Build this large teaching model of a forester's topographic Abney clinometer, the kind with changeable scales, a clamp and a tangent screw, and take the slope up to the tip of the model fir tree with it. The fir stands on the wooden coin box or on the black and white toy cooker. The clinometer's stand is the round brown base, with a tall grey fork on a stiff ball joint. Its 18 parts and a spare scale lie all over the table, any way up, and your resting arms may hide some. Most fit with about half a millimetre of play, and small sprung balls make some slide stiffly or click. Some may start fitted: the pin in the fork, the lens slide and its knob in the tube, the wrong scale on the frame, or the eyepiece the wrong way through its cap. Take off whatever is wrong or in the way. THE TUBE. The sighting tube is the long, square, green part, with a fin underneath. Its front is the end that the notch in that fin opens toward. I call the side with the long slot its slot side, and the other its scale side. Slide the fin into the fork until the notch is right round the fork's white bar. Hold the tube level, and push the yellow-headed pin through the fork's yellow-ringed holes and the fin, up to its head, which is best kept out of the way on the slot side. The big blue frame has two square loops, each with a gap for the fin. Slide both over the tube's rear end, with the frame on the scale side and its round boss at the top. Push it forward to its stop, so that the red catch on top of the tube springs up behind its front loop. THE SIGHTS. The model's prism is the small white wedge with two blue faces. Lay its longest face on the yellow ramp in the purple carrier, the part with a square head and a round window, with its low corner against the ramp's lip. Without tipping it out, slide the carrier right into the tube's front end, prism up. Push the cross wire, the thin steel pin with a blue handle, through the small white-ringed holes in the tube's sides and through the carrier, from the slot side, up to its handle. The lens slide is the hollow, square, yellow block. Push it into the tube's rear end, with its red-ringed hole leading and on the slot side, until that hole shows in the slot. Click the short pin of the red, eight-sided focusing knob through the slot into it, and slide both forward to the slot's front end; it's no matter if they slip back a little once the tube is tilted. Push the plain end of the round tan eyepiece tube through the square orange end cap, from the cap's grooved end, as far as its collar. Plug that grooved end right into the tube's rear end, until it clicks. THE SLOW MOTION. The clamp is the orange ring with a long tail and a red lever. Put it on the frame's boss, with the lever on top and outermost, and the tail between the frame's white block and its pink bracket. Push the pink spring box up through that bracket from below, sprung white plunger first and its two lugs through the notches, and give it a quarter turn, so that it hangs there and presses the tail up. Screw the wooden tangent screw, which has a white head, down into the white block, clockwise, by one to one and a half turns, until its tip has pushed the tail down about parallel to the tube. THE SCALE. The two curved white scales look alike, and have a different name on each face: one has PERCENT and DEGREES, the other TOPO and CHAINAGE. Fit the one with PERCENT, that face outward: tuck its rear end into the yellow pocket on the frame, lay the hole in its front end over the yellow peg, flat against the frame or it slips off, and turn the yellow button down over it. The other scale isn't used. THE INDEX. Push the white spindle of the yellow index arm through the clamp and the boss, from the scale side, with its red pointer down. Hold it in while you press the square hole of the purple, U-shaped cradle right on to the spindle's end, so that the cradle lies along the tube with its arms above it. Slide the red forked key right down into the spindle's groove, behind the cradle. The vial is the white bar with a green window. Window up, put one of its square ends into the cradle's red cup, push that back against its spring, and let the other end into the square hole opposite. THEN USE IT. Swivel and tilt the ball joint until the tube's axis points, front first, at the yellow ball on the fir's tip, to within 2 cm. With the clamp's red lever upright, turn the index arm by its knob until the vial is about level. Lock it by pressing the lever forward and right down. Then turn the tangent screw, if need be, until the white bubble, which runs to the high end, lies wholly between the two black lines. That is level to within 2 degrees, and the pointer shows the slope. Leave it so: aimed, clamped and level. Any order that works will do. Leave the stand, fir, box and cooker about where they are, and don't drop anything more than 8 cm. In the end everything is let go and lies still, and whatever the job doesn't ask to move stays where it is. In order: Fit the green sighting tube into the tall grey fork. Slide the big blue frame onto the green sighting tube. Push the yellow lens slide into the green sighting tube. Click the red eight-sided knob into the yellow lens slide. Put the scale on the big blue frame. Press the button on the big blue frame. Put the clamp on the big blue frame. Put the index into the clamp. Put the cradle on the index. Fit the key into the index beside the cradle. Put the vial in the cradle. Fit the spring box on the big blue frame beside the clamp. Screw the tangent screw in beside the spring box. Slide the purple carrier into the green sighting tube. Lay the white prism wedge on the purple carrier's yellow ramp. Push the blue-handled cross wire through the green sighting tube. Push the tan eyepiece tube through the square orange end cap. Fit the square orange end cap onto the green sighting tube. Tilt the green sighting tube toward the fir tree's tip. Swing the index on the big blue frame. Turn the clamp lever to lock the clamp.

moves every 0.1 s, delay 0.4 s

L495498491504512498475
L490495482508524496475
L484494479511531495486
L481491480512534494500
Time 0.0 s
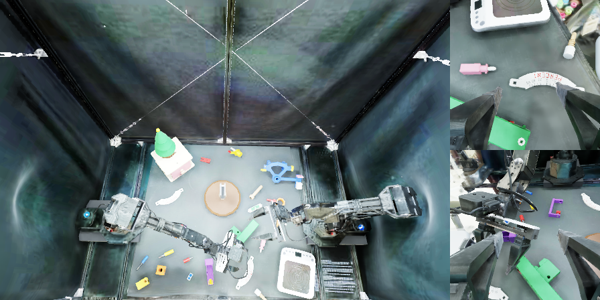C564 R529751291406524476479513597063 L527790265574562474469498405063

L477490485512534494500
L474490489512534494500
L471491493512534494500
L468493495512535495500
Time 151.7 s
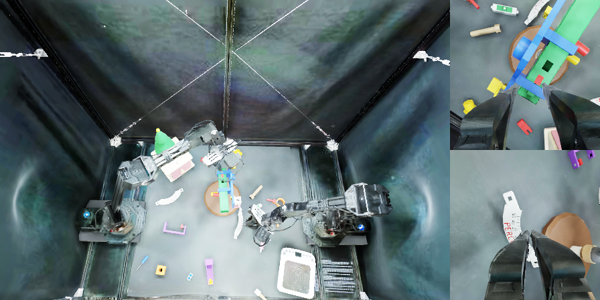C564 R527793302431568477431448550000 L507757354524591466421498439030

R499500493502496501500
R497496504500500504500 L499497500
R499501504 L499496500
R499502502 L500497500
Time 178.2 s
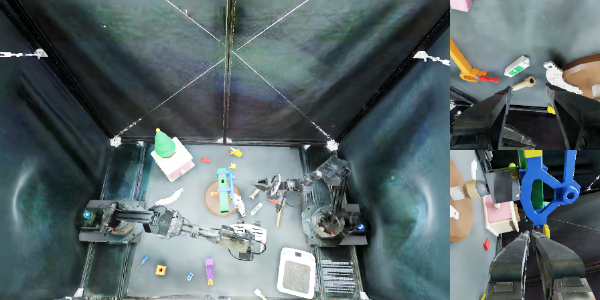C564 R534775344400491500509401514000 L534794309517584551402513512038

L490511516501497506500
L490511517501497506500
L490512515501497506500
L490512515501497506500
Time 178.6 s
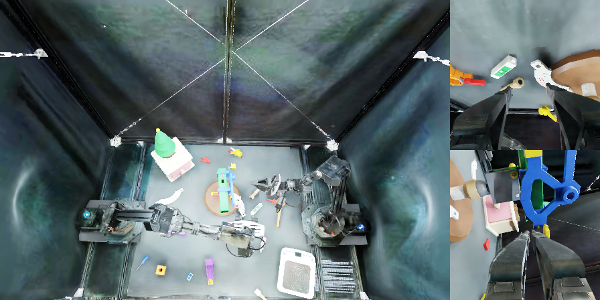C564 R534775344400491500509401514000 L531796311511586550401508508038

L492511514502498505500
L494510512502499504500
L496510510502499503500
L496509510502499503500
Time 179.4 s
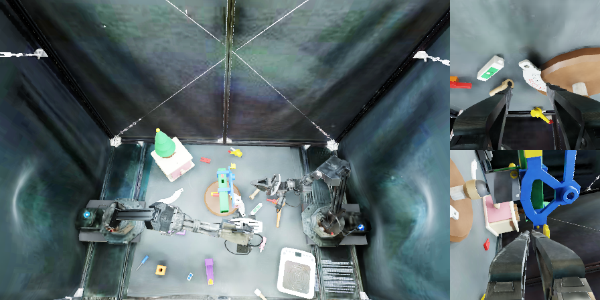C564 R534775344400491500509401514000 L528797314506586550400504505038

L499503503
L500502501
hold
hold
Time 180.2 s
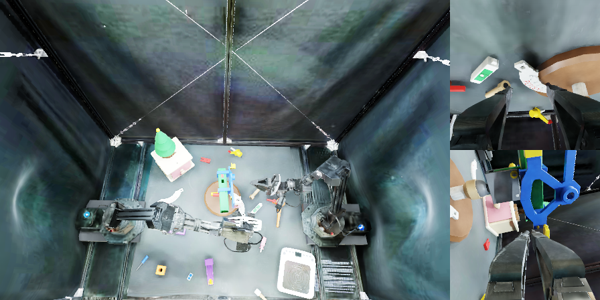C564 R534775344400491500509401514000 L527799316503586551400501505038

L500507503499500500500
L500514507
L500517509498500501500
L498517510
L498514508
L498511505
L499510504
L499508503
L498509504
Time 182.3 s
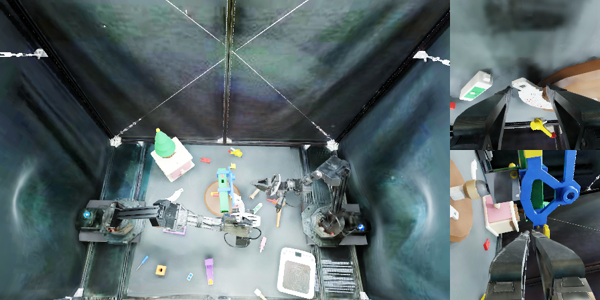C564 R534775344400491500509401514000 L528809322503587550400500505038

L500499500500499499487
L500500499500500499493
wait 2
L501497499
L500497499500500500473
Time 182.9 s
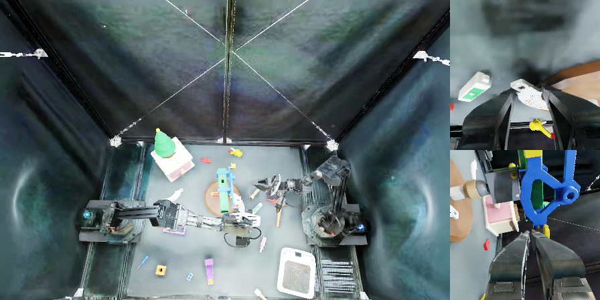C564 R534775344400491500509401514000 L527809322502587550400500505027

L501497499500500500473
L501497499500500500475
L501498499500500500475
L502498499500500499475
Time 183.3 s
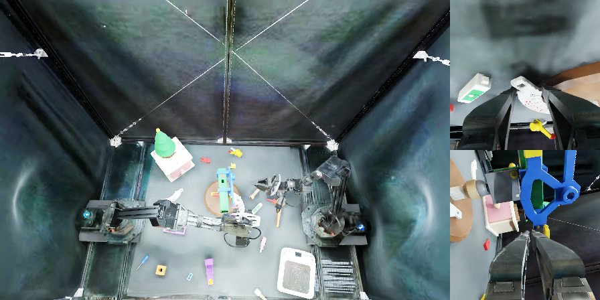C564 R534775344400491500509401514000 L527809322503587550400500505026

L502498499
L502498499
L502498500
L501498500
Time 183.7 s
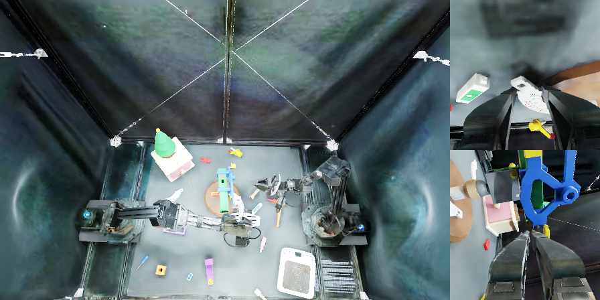C564 R534775344400491500509401514000 L527809322502587550400500504026

L502498500
L501498499
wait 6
L500490499
L500480499
L503476496499501498490
L505477493498501497490
L507485487497502496490
L509491482496503496490
L514493471494505493490
L518493462492506490490
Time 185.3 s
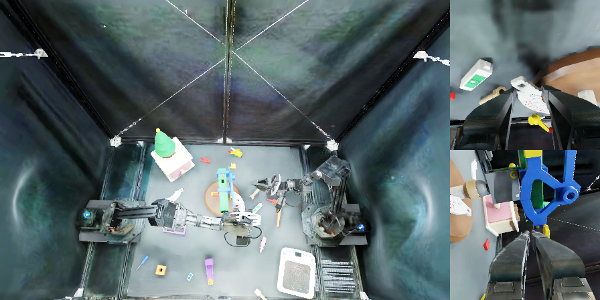C564 R534775344400491500509401514000 L528803322503587550400502503026

L522489450490507487490
L524487441487507485490
L524484435486507484490
L523481434485507484490
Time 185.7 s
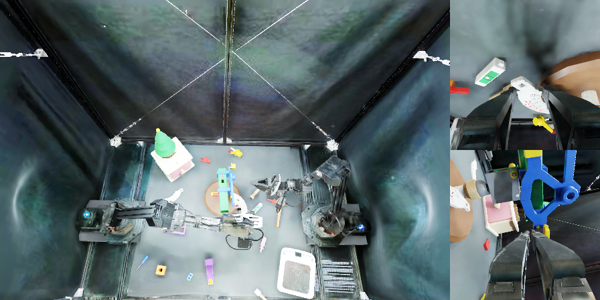C564 R534775344400491500509401514000 L532801315511589544401510506026

R494503489495495498540 L518479434485508486490
R487505477491490495540 L513478437485508488490
R483505465488486493531 L490483448489515500490
R481504460487485493511 L469489457494522510490
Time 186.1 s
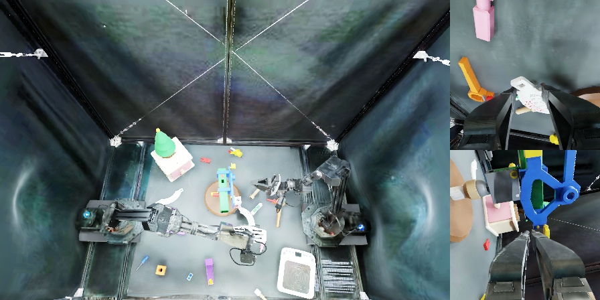C564 R534775344400491500509401514000 L540797295530591529405528511026

R481503460487485492500 L450497471497527519490
R482502459486486491500 L440503478499529523490
R483502459487487490500 L436503482497530524490
R485500458487487490500 L434503482496531524490
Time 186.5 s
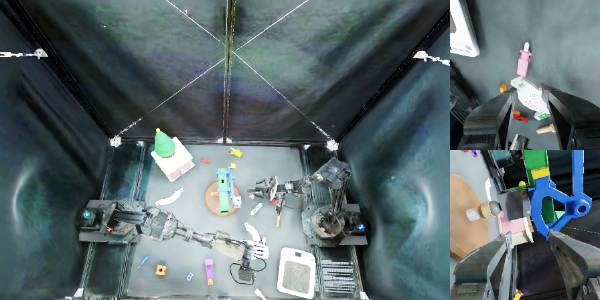C564 R531778334401498488498404529042 L539790277537592511409534523026

R487500457487487490500 L434500482493531522490
R488500457487488489500 L433498481491531521490
R489500455488489488500 L439497482490528519490
R491499454488489487500 L444497483490526517490
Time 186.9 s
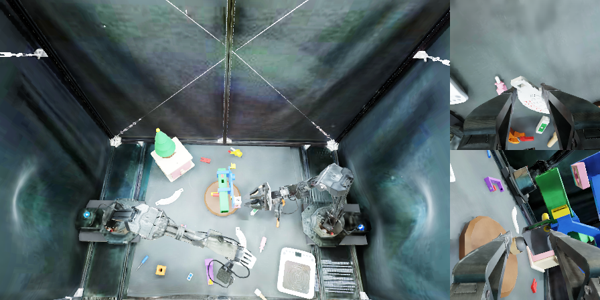C564 R526779320404507471480413545042 L519789271513599499418511556026

R494498453488490487500 L454499485491521514490
R495497454489491487500 L460500487492517512490
R493498454489491486500 L474502491495510508490
R489498456489492485500 L484505494498505505490
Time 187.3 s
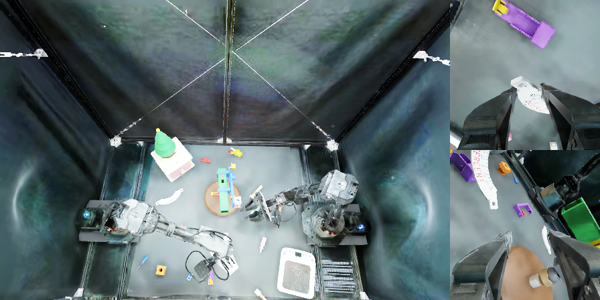C564 R523780303411516457459428556042 L500786266491599488442504581026

R471502463490493486500 L490507495499502504490
R455507469491494486500 L491508496499502504490
R450510475493496488500 L492507496499502503490
R453512476495497489500 L493507496499502503490
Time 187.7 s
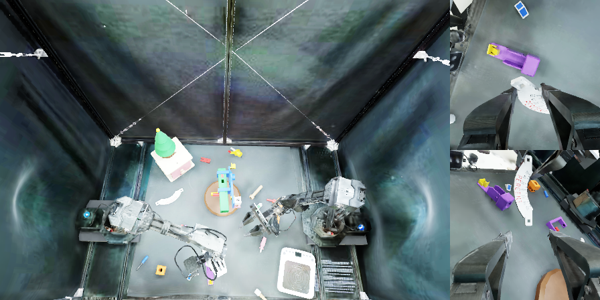C564 R522781287421525445441448561042 L492783263482597483453506588026

R461510480496497492500 L495506497
R468507482497498494500 L497504498
R479503489498499497500 L498504500
R488499494 L498503500
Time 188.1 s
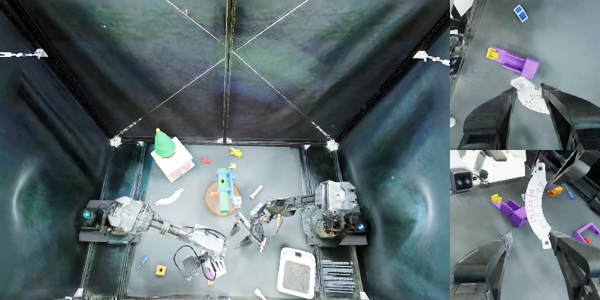C564 R508785278429533438430466563042 L490784263480597483453506588026

R493497498 L499502500
R493496498 L500502500
R494496498
R494497498 L500502500
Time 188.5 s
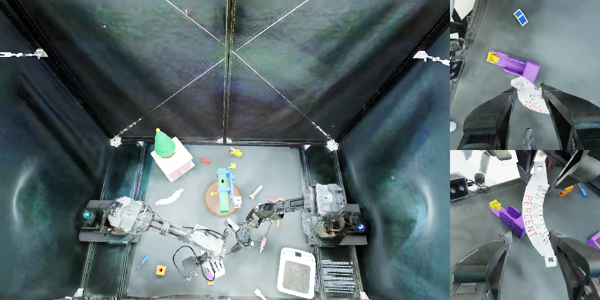C564 R502788273432535436427473563042 L490785262479596483454506589026

R496498497
R497498499
R498498500
hold
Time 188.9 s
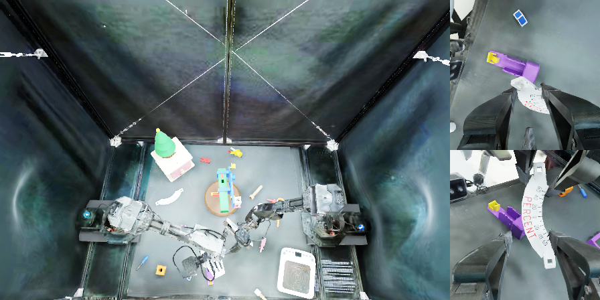C564 R501787273432535436427472562042 L489785262479596483454506589026

hold
hold
hold
hold
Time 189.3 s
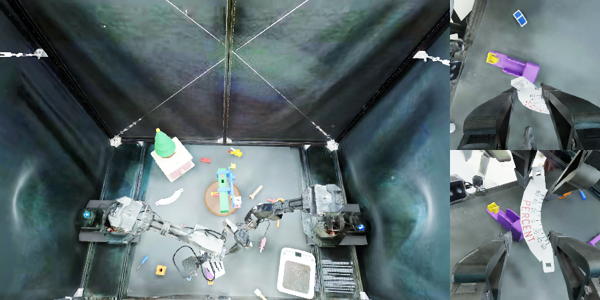C564 R500787273432535436427472562042 L489785262479596483454506589026

hold
R495500495
R489501491499501498500
R491500491
R492503491
R492505493
R494504494
R495503494
R494503494
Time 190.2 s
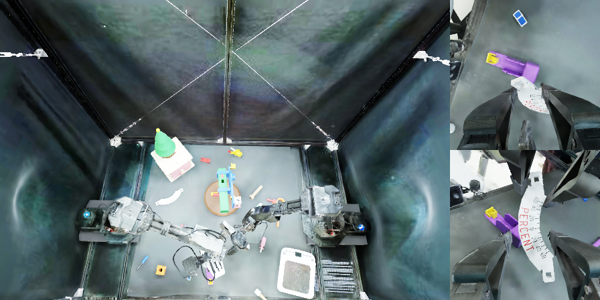C564 R497787270432535436427473563042 L489785262479596483454506589026

R494503494
R496502495
R496501495
R496502495
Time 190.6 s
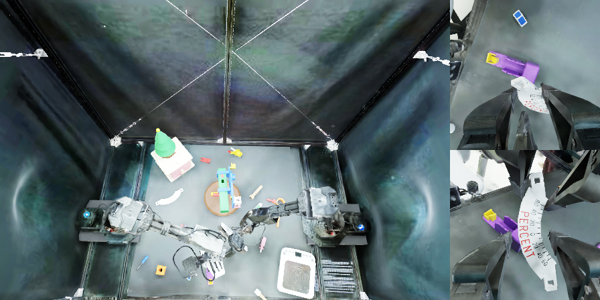C564 R495788268431535436427474564042 L489785262479596483454506589026

R497501496
R498500497
hold
hold
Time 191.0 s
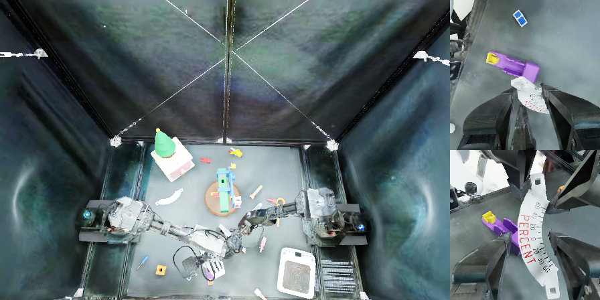C564 R493789267431535436427475564042 L489785262479596483454506589026

R500499499501499500495
R500499499501499501495
hold
hold
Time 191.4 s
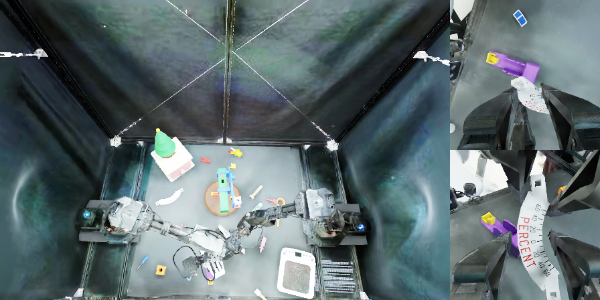C564 R493789267431535436427474564042 L489785262479596483454506589026

hold
hold
R500500500500500500488
R500500500500500500488
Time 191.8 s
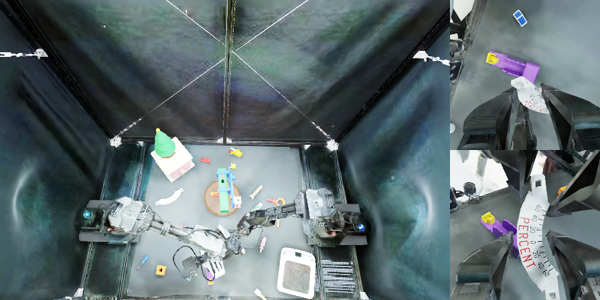C564 R493789266432535436427474563038 L489785262479596483454506589026

R500500500501500500494
hold
hold
hold
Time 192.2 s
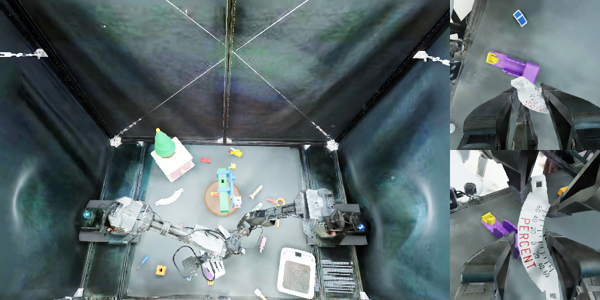C564 R493789266432535436427474563028 L489785262479596483454506589026

R501500500500500500473
R501500500500500500473
R501500500500500500474
R500500501500500500474
R501500500500500500474
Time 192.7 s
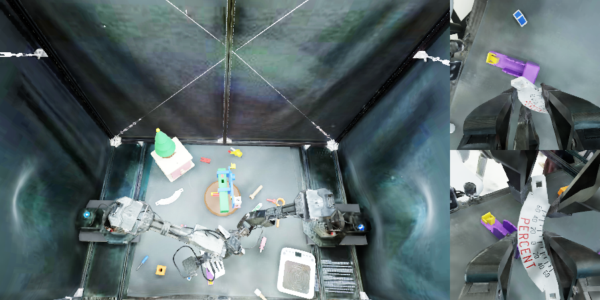C564 R493789266432536436427474563027 L489785262479596483454506589026

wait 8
L500500500500500500515
L500500500500500500515
L500500500500500500512
hold
R499498499
hold
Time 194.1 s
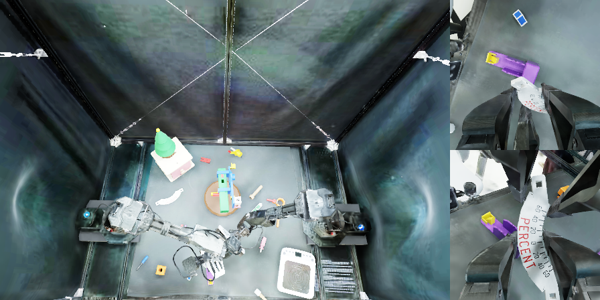C564 R493790266432536436427474563027 L489785262479596483454506589038

hold
L503489502
R499498500 L505478504
L508471504
L509469506
L508478506
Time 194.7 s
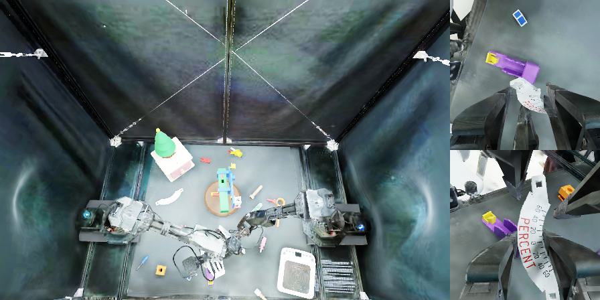C564 R493790266432536436427474563027 L489785263478596483454505589039

L505487504
L504494503
L504495502
L504495502
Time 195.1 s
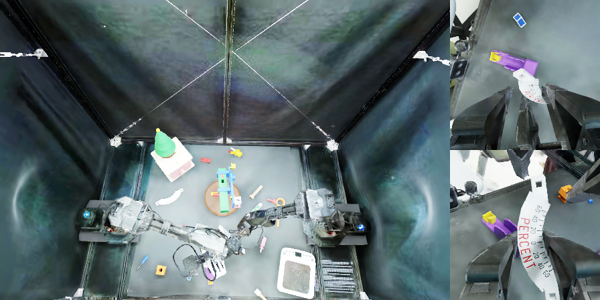C564 R493790266432536436427474563027 L490777263477596483456505590039

L504496502
L503496502
L502497501
L502497500
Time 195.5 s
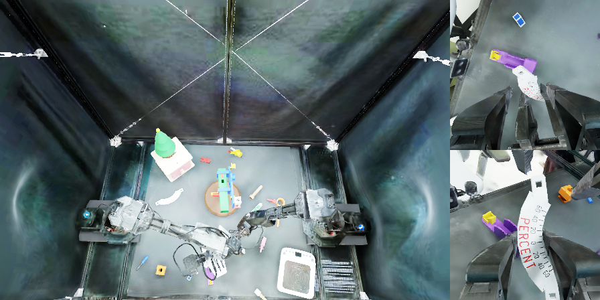C564 R493790266432536436427474563027 L491776263477596483456505589039

hold
hold
hold
hold
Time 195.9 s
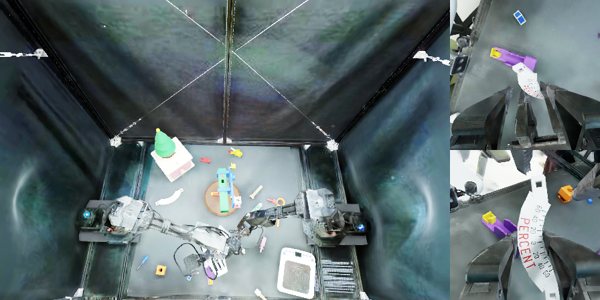C564 R493790266432536436427473563027 L491776264478596483455505589039

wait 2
R504502510503510495490
R508503520505520491490
R517510530506527484490
R523519536506530478490
R533524540505531474490
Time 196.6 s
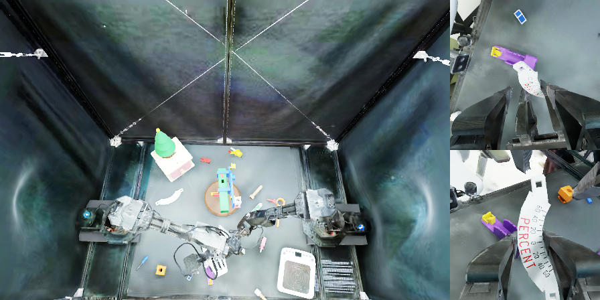C564 R493789268430537439429474566027 L492775264479596483455506589039

R540525540503531473490
R552526536502529472490
R560526531501528471490
R565524525500527471490
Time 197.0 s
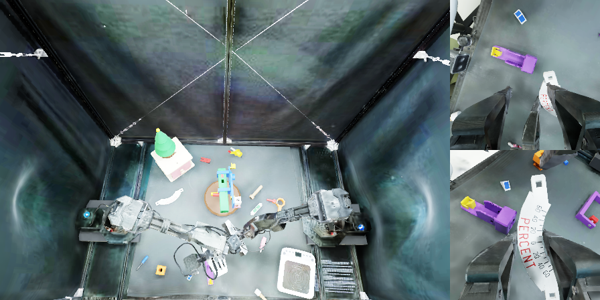C564 R498792279423556469451481585027 L492775264479596483455506589039

R567522521499526472490
R556517518494527477490
R545514517490530481490
R531510515487533486490
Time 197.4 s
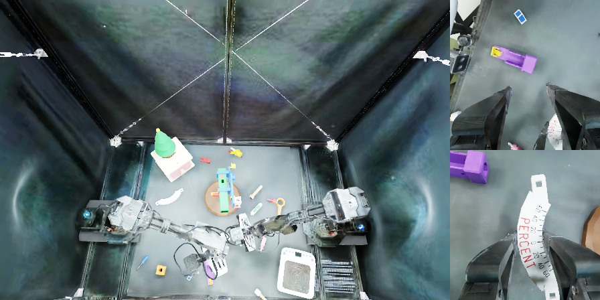C564 R516798291439579495481491598027 L492775264479596483455506589039

R524509516486535488490
R520508515485535490490
R517506513485535491490
R513503521490531492490
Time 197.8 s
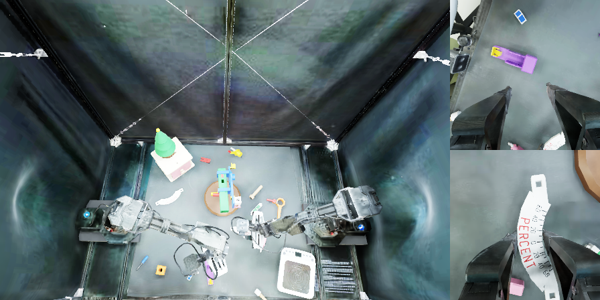C564 R531800296458591503516504599027 L492775264479596483455506589039

R510500529495526494490
R509497545502523496490
R510495556506522496490
R512493565509521497490
